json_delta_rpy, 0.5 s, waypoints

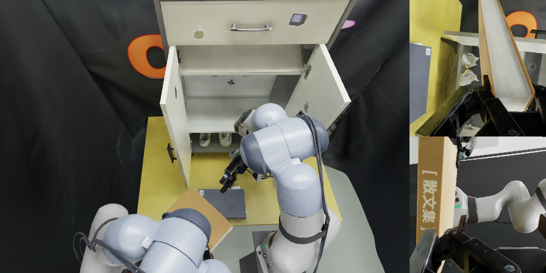R 221 -71 427, -77 64 4, 9 6 99, 88. L 18 3 339, 96 23 -16, 13 14 98, 41. Camera -87 -12 1343, 53 0 -85, -3 -100 -2

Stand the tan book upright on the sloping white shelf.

{"right": {"position": {"x": 0.1, "y": -0.1, "z": 0.0}, "rotation": {"roll": -0.1, "pitch": 0.0, "yaw": -0.3}}, "left": {"position": {"x": 12.9, "y": 6.6, "z": 76.6}, "rotation": {"roll": 5.0, "pitch": -1.6, "yaw": 7.2}, "grip": 0.02}}
